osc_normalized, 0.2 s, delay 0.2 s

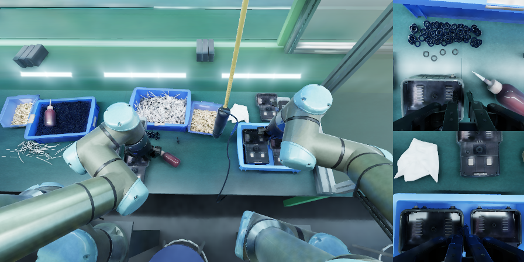R 379 -267 69, 14 0 -99, -2 -100 0, 3. L 305 195 30, 0 0 -100, 1 -100 0, 15. Camera 65 -3 753, 44 1 -90, 2 -100 -1

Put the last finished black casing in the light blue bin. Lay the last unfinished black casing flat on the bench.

[0.001, -0.002, 0.003, -0.003, 0.003, 0.002, 0.70, -0.002, 0.002, 0.277, 0.000, 0.000, 0.000, -0.30]
